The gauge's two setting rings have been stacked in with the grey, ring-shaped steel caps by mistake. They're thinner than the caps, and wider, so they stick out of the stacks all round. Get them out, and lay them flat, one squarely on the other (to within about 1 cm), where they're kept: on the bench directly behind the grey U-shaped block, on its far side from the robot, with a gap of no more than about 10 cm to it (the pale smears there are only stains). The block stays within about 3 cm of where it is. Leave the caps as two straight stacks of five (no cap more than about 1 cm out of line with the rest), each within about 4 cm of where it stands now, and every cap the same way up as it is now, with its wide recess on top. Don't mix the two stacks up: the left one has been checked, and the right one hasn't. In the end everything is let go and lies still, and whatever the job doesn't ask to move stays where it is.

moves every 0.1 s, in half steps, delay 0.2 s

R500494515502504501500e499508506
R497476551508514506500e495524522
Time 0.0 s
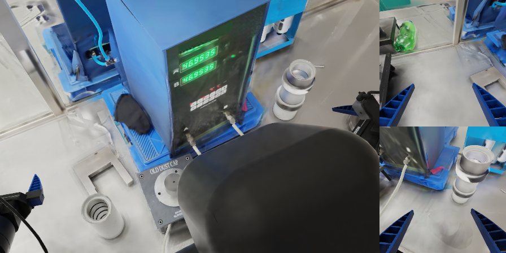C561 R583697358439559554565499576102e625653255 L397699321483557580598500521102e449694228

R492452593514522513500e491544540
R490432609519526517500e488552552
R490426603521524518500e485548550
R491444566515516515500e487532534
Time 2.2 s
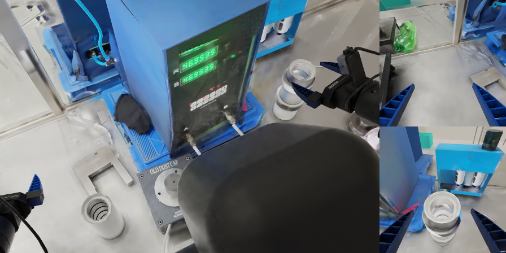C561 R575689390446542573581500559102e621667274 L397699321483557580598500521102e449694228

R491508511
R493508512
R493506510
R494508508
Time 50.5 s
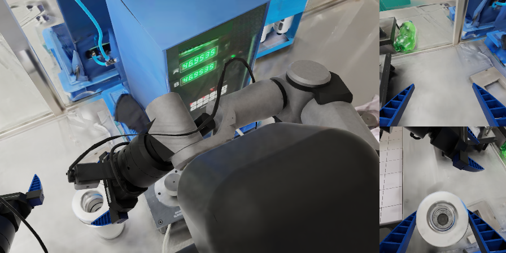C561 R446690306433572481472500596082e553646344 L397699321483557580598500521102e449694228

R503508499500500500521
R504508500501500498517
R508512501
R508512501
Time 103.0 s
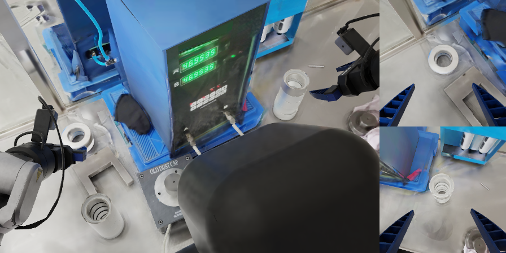C561 R584684380463582543575500566102e633643293 L417713349503582557600500494101e409659245

done
